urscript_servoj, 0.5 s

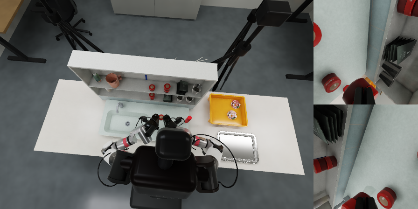R joints -47 -36 53 -131 -4 80 54, 339 -12 202, 62 31 -73, -66 -31 -69, 0. L joints -26 38 -36 -136 4 71 -54, 337 58 207, 69 -18 -70, 71 3 70, 0. Camera 66 49 1331, 32 2 -95, 8 -100 1
servoj([-0.8180, -0.6259, 0.9215, -2.2847, -0.0771, 1.3949, 0.9361]) # right
rq_move(255) # right
servoj([-0.4577, 0.6609, -0.6359, -2.3727, 0.0621, 1.2397, -0.9426]) # left
rq_move(255) # left

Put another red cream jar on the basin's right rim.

servoj([-0.5684, -0.6222, 1.0699, -2.1119, 0.2231, 1.0892, 1.0165]) # right
servoj([-0.2310, 0.5628, -0.7727, -2.1297, -0.2372, 0.8985, -0.9926]) # left
